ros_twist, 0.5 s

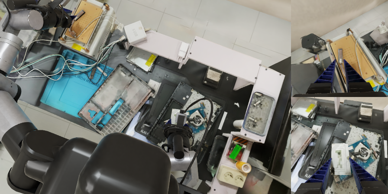R 253 -153 81, 57 12 -82, 21 -98 0, 60. L 543 471 165, 63 -18 -76, -42 -90 -14, 28. Camera 180 -25 1123, 12 5 -99, 35 -94 0

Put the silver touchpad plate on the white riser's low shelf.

right_twist: {linear: {x: 0.042, y: 0.028, z: 0.016}, angular: {x: 0.00, y: 0.00, z: 0.02}}
right_gripper: {position: 0.050}
left_twist: {linear: {x: -0.008, y: -0.006, z: 0.000}, angular: {x: -0.01, y: 0.02, z: 0.02}}
left_gripper: {position: 0.028}
